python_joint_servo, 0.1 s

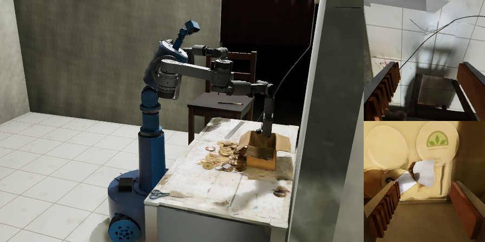R joints 20 72 -46 -94 -83 46, 614 -351 78, 0 0 -100, 29 96 0, 44. L joints -32 40 -95 -92 92 60, 499 381 148, 0 0 -100, -96 27 0, 47. Base. Head -23 60. Camera 88 -2074 841, 5 94 -34, 100 -5 0
right.servo_j([0.348, 1.258, -0.804, -1.645, -1.441, 0.795])
right.gripper.move(0.044)
left.servo_j([-0.551, 0.700, -1.666, -1.606, 1.605, 1.045])
left.gripper.move(0.047)
base.move(0.000, 0.000, 0.000)
head.move(-0.404, 1.051)

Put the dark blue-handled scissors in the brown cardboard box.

right.servo_j([0.434, 1.226, -0.857, -1.605, -1.517, 0.811])
left.gripper.move(0.046)
head.move(-0.402, 1.049)
